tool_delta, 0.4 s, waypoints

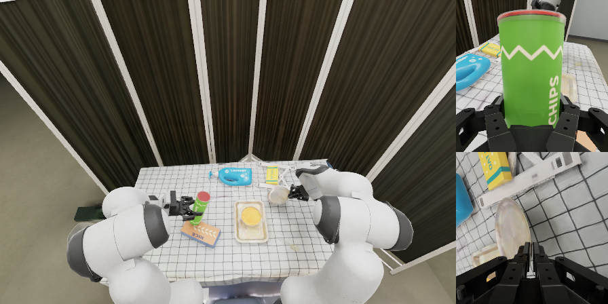R 342 1015 615, -45 87 23, 77 50 -40, 4. L -169 943 509, 91 37 20, 25 -9 -96, 58. Camera 1127, -2 72 69, 100 2 0

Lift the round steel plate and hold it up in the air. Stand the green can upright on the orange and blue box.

R500500502500500500496 L495534486491529508460
